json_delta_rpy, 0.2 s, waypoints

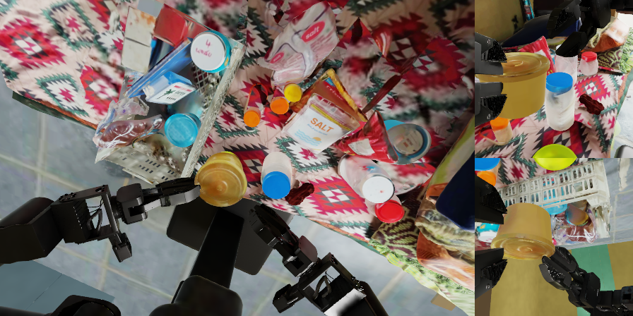R 292 0 292, 21 92 -33, 17 30 94, 31. L 287 159 294, 39 -75 -54, -25 48 -84, 10. Camera 610 91 797, -39 0 -92, 37 -91 -16

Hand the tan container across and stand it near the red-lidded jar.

{"right": {"position": {"x": 2.8, "y": 17.3, "z": -4.0}, "rotation": {"roll": 0.6, "pitch": 1.0, "yaw": -0.1}, "grip": 0.37}, "left": {"position": {"x": -0.5, "y": 0.0, "z": 0.5}, "rotation": {"roll": 0.1, "pitch": 0.0, "yaw": 0.0}, "grip": 0.00}}
